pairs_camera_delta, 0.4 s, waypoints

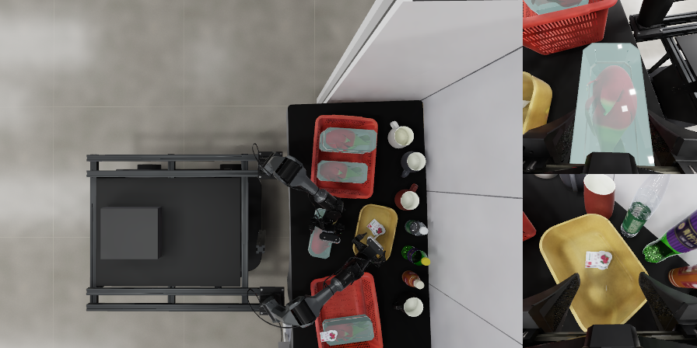R 472 294 1904, 55 -36 75, 69 70 -18, 98. L 260 251 1924, -11 56 82, -98 -20 0, 85. Camera 2011, -2 -1 -100

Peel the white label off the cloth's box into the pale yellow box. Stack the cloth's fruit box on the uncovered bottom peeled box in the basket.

R: position x=+1 y=+35 z=-65 rotation rx=+4.7 ry=-0.1 rz=+7.6 grip=+1 | L: position x=+3 y=-11 z=-83 rotation rx=-0.1 ry=-0.2 rz=-9.3 grip=-10
